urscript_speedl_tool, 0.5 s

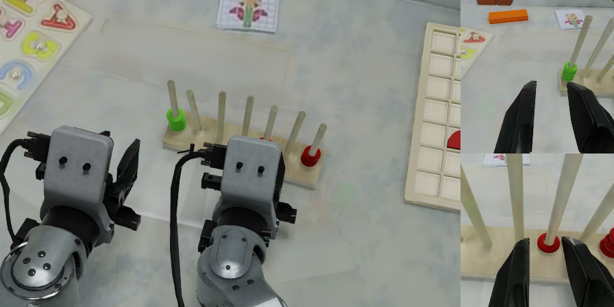R 34 691 263, 20 42 89, 98 -1 -22, 25. L -108 623 243, 27 42 87, 95 1 -30, 26. Camera 711, 0 94 35, 100 0 0

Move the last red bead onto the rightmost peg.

speedl(in_tool([0.003, -0.001, -0.002, 0.01, 0.00, -0.01]), a=5) # right
rq_move(227) # right
speedl(in_tool([0.000, 0.000, 0.000, 0.00, 0.00, 0.00]), a=5) # left
rq_move(176) # left
